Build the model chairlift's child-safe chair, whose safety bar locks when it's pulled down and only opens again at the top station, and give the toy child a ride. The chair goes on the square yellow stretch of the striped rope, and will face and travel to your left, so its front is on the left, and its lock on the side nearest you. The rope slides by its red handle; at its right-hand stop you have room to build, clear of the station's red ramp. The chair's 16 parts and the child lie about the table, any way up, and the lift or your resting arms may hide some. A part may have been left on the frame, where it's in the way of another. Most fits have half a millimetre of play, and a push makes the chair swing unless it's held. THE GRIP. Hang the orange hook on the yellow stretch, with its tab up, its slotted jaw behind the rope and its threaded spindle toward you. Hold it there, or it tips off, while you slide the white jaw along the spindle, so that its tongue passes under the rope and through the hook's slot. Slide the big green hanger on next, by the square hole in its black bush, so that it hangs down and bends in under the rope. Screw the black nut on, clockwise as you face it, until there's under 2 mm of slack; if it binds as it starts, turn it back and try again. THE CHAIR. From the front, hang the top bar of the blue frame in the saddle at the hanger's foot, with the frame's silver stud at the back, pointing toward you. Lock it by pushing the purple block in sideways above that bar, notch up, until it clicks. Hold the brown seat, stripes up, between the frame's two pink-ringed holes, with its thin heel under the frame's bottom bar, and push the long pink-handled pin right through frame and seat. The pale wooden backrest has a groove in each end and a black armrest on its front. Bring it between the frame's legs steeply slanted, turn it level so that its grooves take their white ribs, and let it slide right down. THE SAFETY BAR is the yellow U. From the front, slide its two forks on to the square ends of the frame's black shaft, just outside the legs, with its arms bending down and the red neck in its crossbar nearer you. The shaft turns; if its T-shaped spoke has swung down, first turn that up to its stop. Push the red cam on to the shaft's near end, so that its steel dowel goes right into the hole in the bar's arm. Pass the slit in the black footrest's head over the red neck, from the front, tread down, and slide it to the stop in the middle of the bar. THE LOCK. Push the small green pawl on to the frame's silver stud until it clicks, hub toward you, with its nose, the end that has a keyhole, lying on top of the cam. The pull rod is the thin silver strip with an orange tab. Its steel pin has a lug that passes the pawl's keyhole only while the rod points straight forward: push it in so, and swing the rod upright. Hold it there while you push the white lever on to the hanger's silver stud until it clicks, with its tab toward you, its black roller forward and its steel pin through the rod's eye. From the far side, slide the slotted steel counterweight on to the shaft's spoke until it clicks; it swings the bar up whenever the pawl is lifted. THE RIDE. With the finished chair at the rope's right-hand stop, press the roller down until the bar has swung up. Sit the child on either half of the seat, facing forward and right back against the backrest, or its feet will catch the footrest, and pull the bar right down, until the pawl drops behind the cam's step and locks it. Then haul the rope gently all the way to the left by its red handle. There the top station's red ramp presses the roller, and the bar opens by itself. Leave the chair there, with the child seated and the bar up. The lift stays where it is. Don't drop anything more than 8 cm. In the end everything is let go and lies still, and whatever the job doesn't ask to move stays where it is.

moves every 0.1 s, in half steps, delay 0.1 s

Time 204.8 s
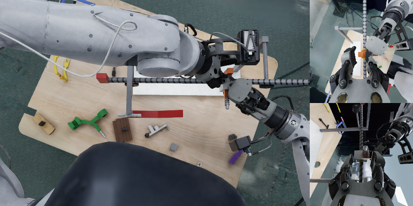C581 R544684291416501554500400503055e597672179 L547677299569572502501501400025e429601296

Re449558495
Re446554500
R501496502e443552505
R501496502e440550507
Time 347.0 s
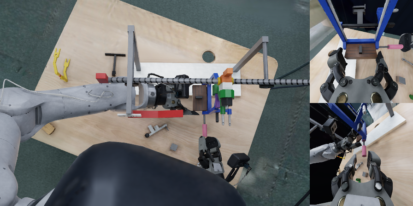C581 R539741263482517597570572500032e586676155 L537743295595530502502502400092e415679273

R494530479491498498500
R496530478491498498500
R496530478491498498500
R494528479491498498500
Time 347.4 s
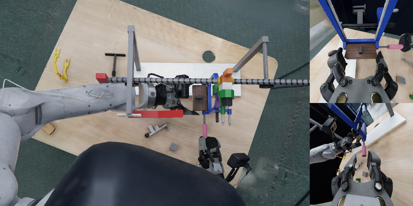C581 R539741263482517597570572500032e587676155 L537743295595530502502502400092e415679273

R494528479491498498500
R501522479493498498500e503494495
R509508479498500499500e507490494
R511504480e509488494
R505514480495498497500e505492495
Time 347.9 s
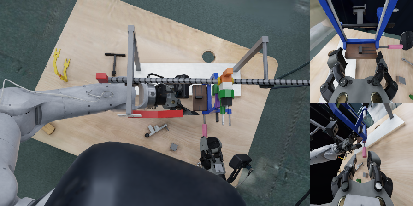C581 R541738263483515597569572501032e587676155 L537743295595530502502502400092e415679273

R499524482493498498500
R497530480491498498500
R497530480491498496500
R497528480491498496500
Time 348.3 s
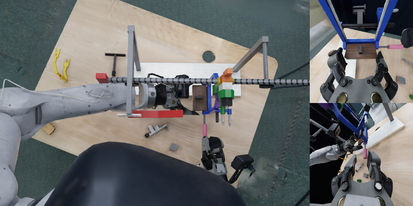C581 R541737263483514598569572502032e588675155 L537743295595530502502502400092e415679273

R497530480491498498500
R497530480491498498500
R497530482491498496500
R497528482491498496500
R497528482491498498500
R497528482491498498500
R497528482491500498500
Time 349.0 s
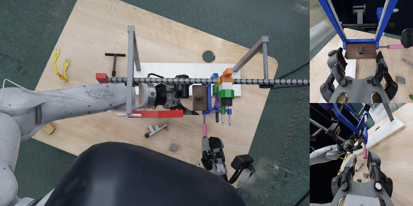C581 R541738263482514597569572503032e588675155 L537743295595530502502502400092e415679273

R497528482491500496500
R497528482491498496500
R495528481491498498500
R497528480491498498500
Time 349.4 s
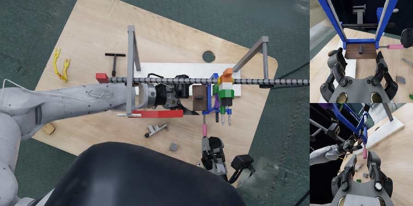C581 R542738263483514598570572502032e588675155 L537743295595530502502502400092e415679273

R498528476491498498469
R496528470491498498469
R496528470491498496481
R495528474491498496500
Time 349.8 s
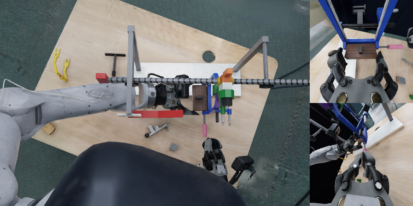C581 R542738262483514598570572502000e588675154 L537743295595530502502502400092e415679273

R494528479491498498500
R495530481491498498500
R495528481491498498500
R495528481491498498500
R495528481491498498500
R495528481491498498500
R495528481491498498500
R495528481491498496500
R498522484493498498500
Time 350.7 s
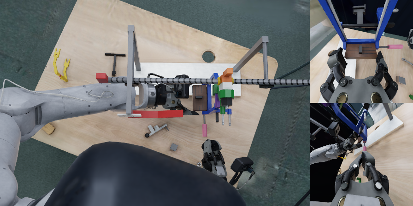C581 R541739261482516597570572501000e588674154 L537743295595530502502502400092e415679273

R499512490
R500512492
R500510492
R500510492
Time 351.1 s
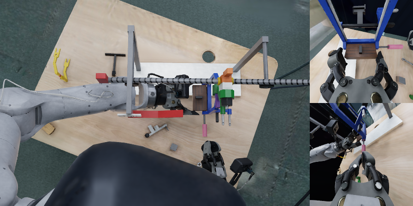C581 R541740260482516597570571501000e588674154 L537743295595530502502502400092e415679273

R498510492
R498510494
R498510494
R498510494
R498510492
R498510492
R500508494
R501506496
R499506496
R499506496
R499506496
R499506496
R499506496
R501506496
R501504496
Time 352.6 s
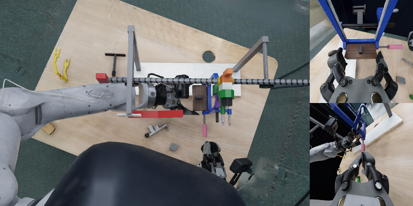C581 R541741260482517597570571501000e588674154 L537743295595530502502502400092e415679273

hold
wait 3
R499506511498500499500 L502502499501502502490
R495510522 L502502501500504500490
R495504528 L502500501
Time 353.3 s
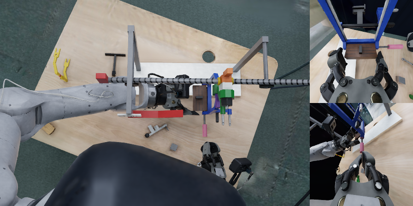C581 R541742261482519596571571500000e587675154 L538743295595530501500502400092e415679273

R499500529
R501498518
R502496516
R503498518
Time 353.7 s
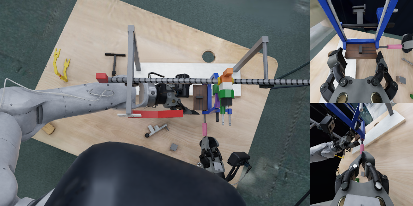C581 R540743264481519596570571500000e586677156 L538743295595530501500502400092e415679273

R503498520
R503498518
R502498516
R502498516
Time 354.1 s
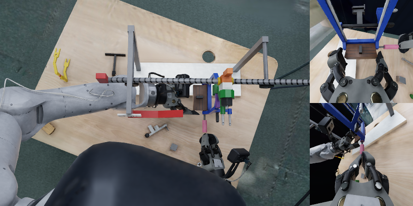C581 R540743267481519596570571500000e586678157 L538743295595530501500502400092e415679273

R502498516
R503498512
R502498508
R502498506
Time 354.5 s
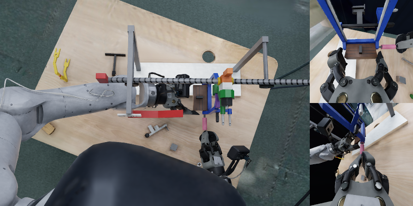C581 R540743268482519596570571500000e586679158 L538743295595530501500502400092e415679273

R501498504
R503498503
R503498503
R503498503
R503498503
R501498504
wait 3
R502498508
R502500514
R501500510
R501500510
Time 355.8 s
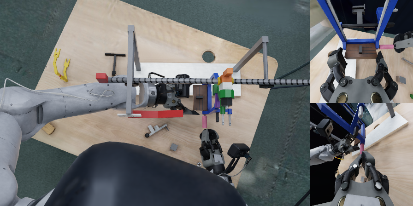C581 R540742270482518597570571500000e585679159 L538743295595530501500502400092e415679273

R501500512
R501500512
R500500506
hold
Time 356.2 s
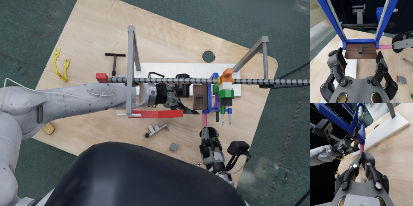C581 R540743272482519596570571500000e585680159 L538743296595530501500503400092e415679273

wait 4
R501498496
R500498492
R500498485
R501500489
R500500492 L499500502501500502514
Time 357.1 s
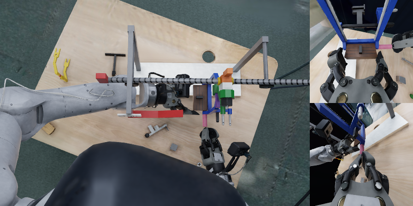C581 R541743271482518597571571499000e585680159 L538743295595530500500502400092e415679273

R498500494 L499500504501500502514
R499500496 L499500504500500500512
R499502496 L498500509
R499502496 L498500509
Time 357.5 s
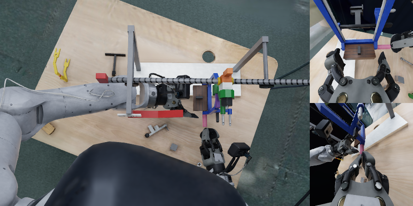C581 R541742271482518597571571499000e585679159 L538743294595530499499502400104e415679273

R498502494 L498500509
R498502494 L498500509
R497500497 L498500509
R497502497 L498500509
R498502494 L498500507
R498502494 L498502507
R499502496 L499502504
R497502497
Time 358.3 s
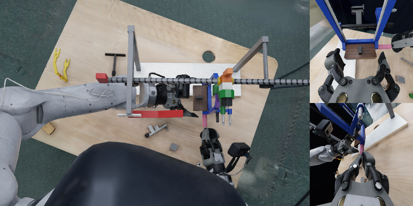C581 R541742271482518597571571500000e585679159 L538743295595531500499502400104e415679272

R497502495
R498502494
R499502496
R499502496
R498502494
R498502494
R499502496
R499502496 Le494518477
R499502496 Le494534452
R498502494 Le496542437
R498502494 L499500502e503542433
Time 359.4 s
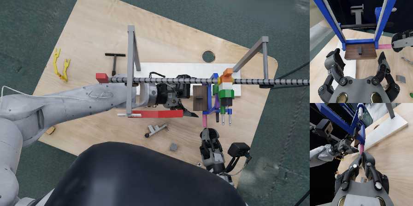C581 R541742271482518597571571500000e585679159 L538743295595531499498503400104e416684266

R499502496 L497500505e509538433
R499502496 L497500505e516534434
R499502496 L499500504e522532434
R499502496 L499500504e528528435
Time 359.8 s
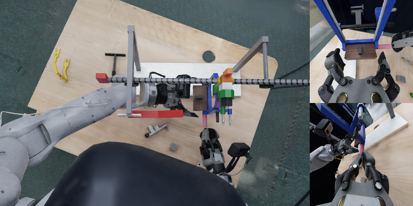C581 R541742271482518597571571500000e585679159 L538743295595531499498503400104e419690253

R499502496 L497500505e533524438
L495500505e540520438
L497500505e544516441
L499498504
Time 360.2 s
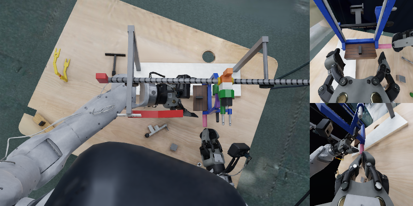C581 R541743270482518597570571500000e585679159 L538743295595531499498503400104e425694243

L499498504
L496502501
hold
hold
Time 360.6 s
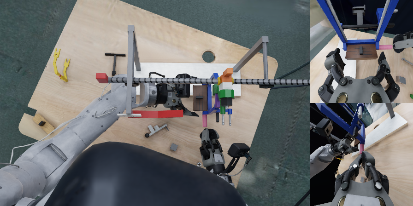C581 R541743270482518597570571500000e585679158 L538743295595531500500502400104e428695240

hold
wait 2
R502500477494504502500 L477494500
R504502451488506503500 L456488499
R511506433468518511514 L427492498498494509500
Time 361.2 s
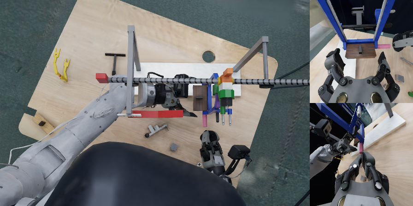C581 R541743266484522596570572496000e587676156 L534742295595530500499502400104e424695238

R520512427451528517506 L410496495493490514500e421496465
R517506423442534522513 L387504488489482521500e404488451
R521506422436536523508 L371516480487482530500
R521502422436536525518 L369516472484480533487
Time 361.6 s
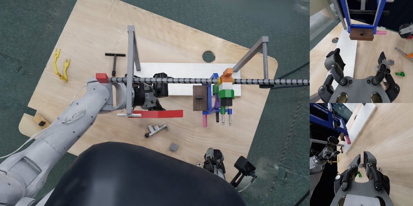C581 R546747249501560580552568449014e591668150 L513743293589545507510496401104e409693229

R524502426438536524512 L366514477482476534487
R527506421439538526520 L366514477482476534475e411458453
R531506422441540528514 L364514478484476535483e406450467
R542514415448542532519 L361518474485480537474
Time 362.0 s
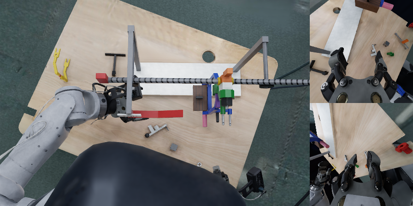C581 R551750231503590543520542411037e595659148 L485746290573567514529489405078e395687217

R549520411457542534512 L367516473482478534483
R554528414473536530507 L364516478482476534474
R556530423488530524500 L366514477482476536483
R545528434492520517500 L364516478482478536475
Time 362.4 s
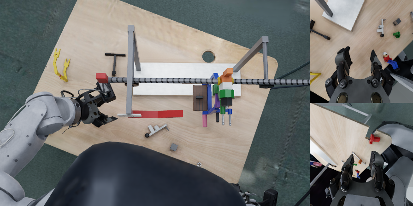C581 R559755216489596527484525405048e602645151 L457750285551585515548486413048e385678210

R535522443493512512500 L366514477484478533483
R517512469496506507500 L364516478484476535483
R510506485 L366514477482476536491
L370514478482478534495
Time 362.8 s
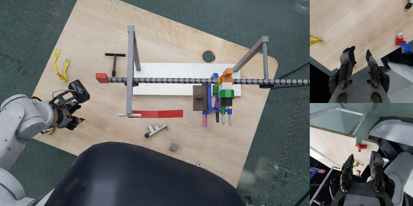C581 R564758209485596525478521405048e608634160 L430753280526596510564491424026e379672205

L371512480484478533500
L387514480487480528500
L405512484488482524500
L429508488491488519500e477480514
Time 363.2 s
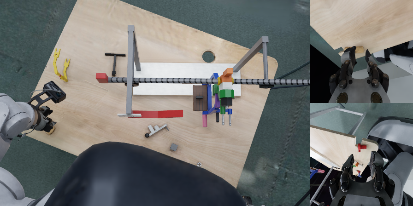C581 R564757209485596525478521405048e608634160 L407756276505600503576498434025e376668204

L444506492493490514500e474476519
L471504493496496507500
L490504494
hold
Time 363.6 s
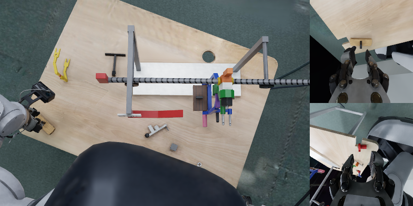C581 R564757209485596525478521405048e608635159 L400756276499600500578501437025e373665206

hold
L499520498498504501500
L499538498496506501500
L502544499496506501500
L502544501
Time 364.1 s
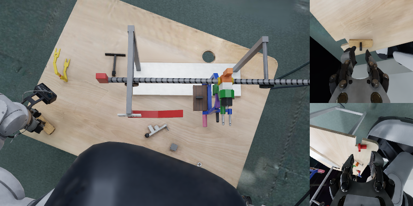C581 R564757209485596525478521405048e608635159 L400762275498600499576500435025e373667208

L502538499e499506519
L502532499e498504515
L500518500500502500474
L500506500500502500474
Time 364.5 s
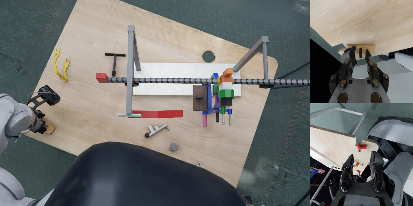C581 R564757209485596525478521405048e608635159 L400768275498600498576500435015e374668211

L500502500500500500485
L500502500500500500493
L502500499500500500493
L502500499500500500493
L500492500
L500482500
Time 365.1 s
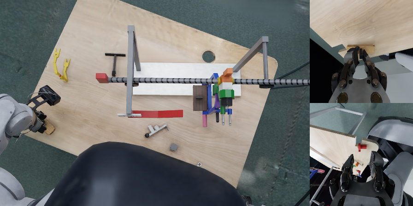C581 R564757209485596525478521405048e608635159 L400768275498600498575500434008e373667211

L500462500
L501450502
L501466502
L499488502e491490504
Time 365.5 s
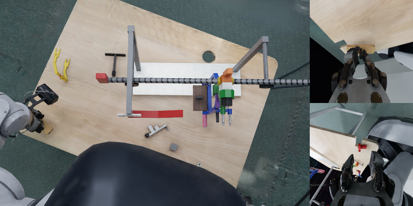C581 R564757209485596525478521405048e608635159 L400760276498600499575500434008e372665210

Le493494506
hold
L503502497
hold
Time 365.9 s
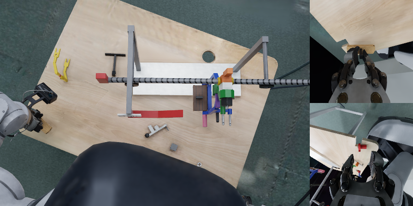C581 R564757209485596525478521405048e608635159 L400760276498600499575500434008e371664210

hold
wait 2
R499518502499502498500
R495536505
R493542514504510499500
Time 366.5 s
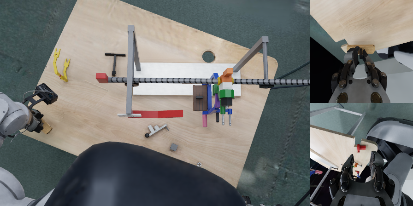C581 R563761209486596523480520404048e604641153 L400760275498600498575500434008e371664210

R492540517504508499500
R493536512
R497532511
R498518507500502500460
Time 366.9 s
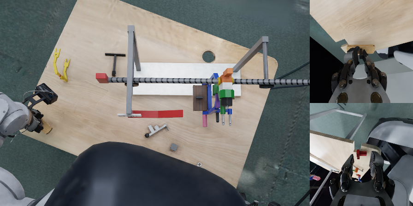C581 R562768212487596525477522405048e597652144 L400760275498600499575500434008e371664210

R499506502500502500460
R500500500500500500465
R499500498500500500472
R499500498500500500472
